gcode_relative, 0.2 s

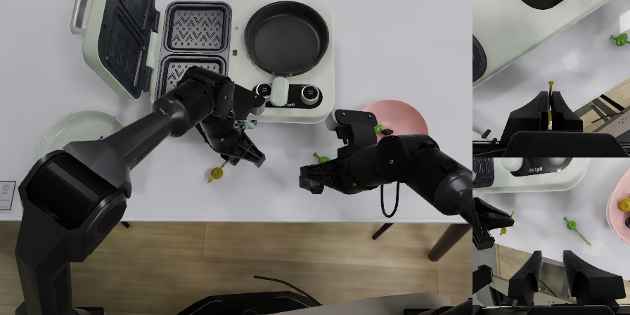R 241 -117 82, 16 37 -92, 8 -93 -36, 35. L 302 40 46, -10 -13 -99, -60 -78 16, 2. Camera 2 -4 857, 34 4 -94, 0 -100 -4

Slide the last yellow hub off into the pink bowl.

T1 G91 G1 X-2.0 Y12.2 Z0.1 A-0.9 B-2.3 C3.3 S36.6
T2 G91 G1 X-2.5 Y2.6 Z1.4 A0.7 B2.0 C7.8 S0.0
